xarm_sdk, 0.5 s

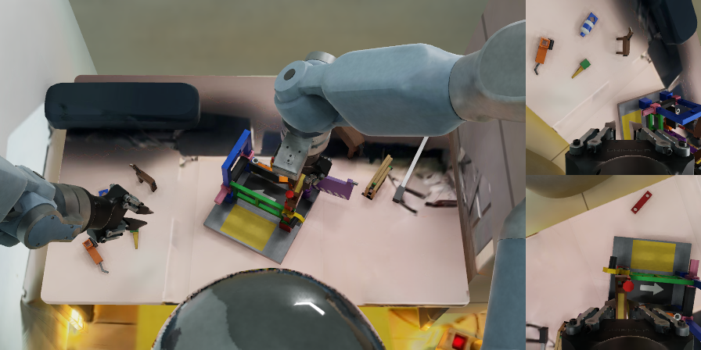R 486 -112 147, 1 0 -100, 50 87 0, 16. L 447 155 174, 25 -44 -86, 64 -59 48, 20. Camera 5 8 1215, 43 -5 -90, -11 -99 0
right.set_servo_cartesian([485.7, -112.1, 147.0, 179.8, 0.4, 150.1])
right.set_gripper_position(130)
left.set_servo_cartesian([447.1, 154.9, 173.8, 150.7, 7.7, 43.0])
left.set_gripper_position(168)

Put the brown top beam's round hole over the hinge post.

right.set_servo_cartesian([488.6, -105.9, 146.4, 180.0, 0.3, 142.0])
right.set_gripper_position(0)
left.set_servo_cartesian([447.3, 154.8, 174.1, 150.7, 7.8, 42.9])
left.set_gripper_position(179)
